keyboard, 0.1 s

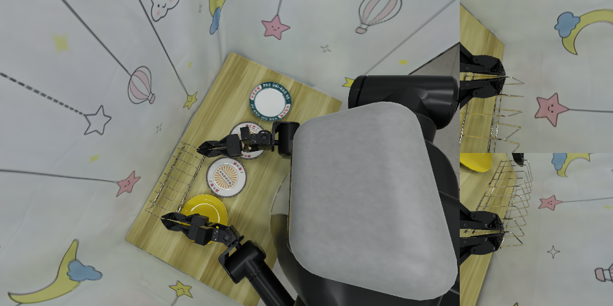R -116 746 152, -98 18 -9, -7 7 99, 3. L -239 745 -105, -96 19 19, 20 3 98, 2. Camera 862, 0 98 19, 100 0 0

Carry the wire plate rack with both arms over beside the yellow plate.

R> a7 f5 s14 x3 L> a7 f4 s14 q1 j1 x2
